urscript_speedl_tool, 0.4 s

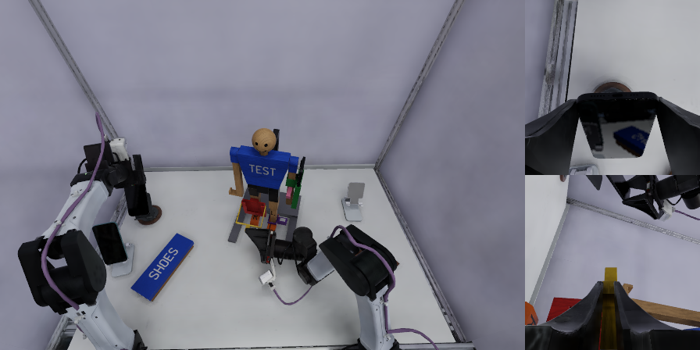R -46 705 415, -99 3 15, -8 -94 -32, 12. L -462 626 589, -14 59 80, 99 0 17, 71. Camera 836, 0 72 69, 100 0 0

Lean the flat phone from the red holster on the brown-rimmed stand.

speedl(in_tool([0.000, 0.000, 0.000, 0.00, 0.00, 0.00]), a=5) # right
rq_move(255) # right
speedl(in_tool([-0.001, -0.008, 0.006, -0.01, -0.02, -0.01]), a=5) # left
rq_move(173) # left
